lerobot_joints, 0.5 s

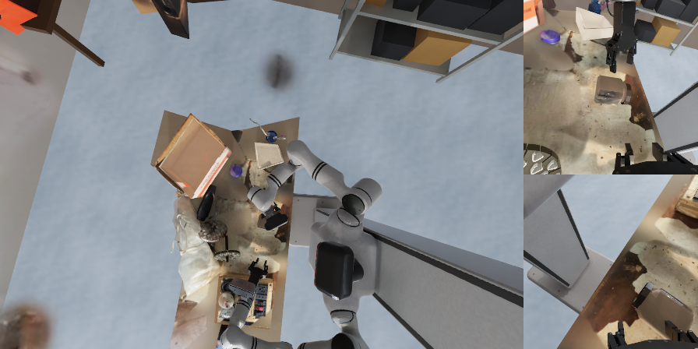R joints 46 90 -117 -89 -98 -91 108, 247 -100 99, -21 31 -93, 83 55 -1, 63. L joints -43 -88 99 67 89 101 -114, 278 121 141, -28 -54 -79, -96 13 26, 35. Camera 308 -239 1155, 0 -5 -100, -100 -9 0
{"right_j1.pos": 45.9, "right_j2.pos": 89.6, "right_j3.pos": -116.8, "right_j4.pos": -89.5, "right_j5.pos": -98.1, "right_j6.pos": -91.3, "right_j7.pos": 107.5, "right_grip.pos": 98, "left_j1.pos": -42.9, "left_j2.pos": -88.4, "left_j3.pos": 99.4, "left_j4.pos": 67.4, "left_j5.pos": 88.9, "left_j6.pos": 100.8, "left_j7.pos": -114.3, "left_grip.pos": 54}

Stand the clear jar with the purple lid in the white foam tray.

{"right_j1.pos": 56.3, "right_j2.pos": 93.8, "right_j3.pos": -122.6, "right_j4.pos": -94.4, "right_j5.pos": -102.9, "right_j6.pos": -93.9, "right_j7.pos": 104.8, "right_grip.pos": 100, "left_j1.pos": -42.9, "left_j2.pos": -88.4, "left_j3.pos": 99.4, "left_j4.pos": 67.4, "left_j5.pos": 88.9, "left_j6.pos": 100.8, "left_j7.pos": -114.3, "left_grip.pos": 54}
